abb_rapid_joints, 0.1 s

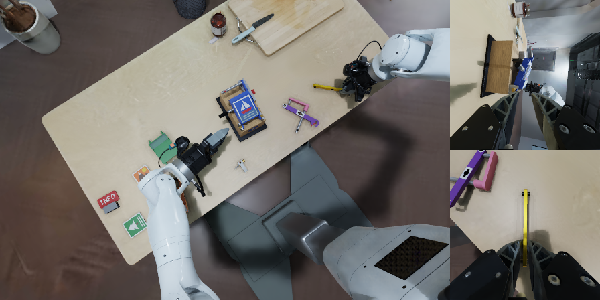R joints 17 -30 -59 -91 72 27 20, 397 -327 24, 15 18 -97, 74 -67 -1, 6. L joints 57 -43 -39 -67 -116 59 -29, 457 108 126, 21 -96 -18, 7 -17 98, 22. Camera 304 207 903, 14 -9 -99, -52 -85 0
T_ROB_R: MoveAbsJ [16.7,-30.0,-58.6,-91.3,72.1,27.3,19.9], vmax, fine, tool0;
T_ROB_R: g_MoveTo 5.7;
T_ROB_L: MoveAbsJ [56.5,-42.8,-38.6,-67.2,-115.6,58.9,-29.3], vmax, fine, tool0;
T_ROB_L: g_MoveTo 22.0;

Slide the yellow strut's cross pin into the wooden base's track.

T_ROB_R: MoveAbsJ [15.9,-30.5,-58.3,-90.7,72.3,26.9,19.7], vmax, fine, tool0;
T_ROB_R: g_MoveTo 0.0;
T_ROB_L: g_MoveTo 22.8;
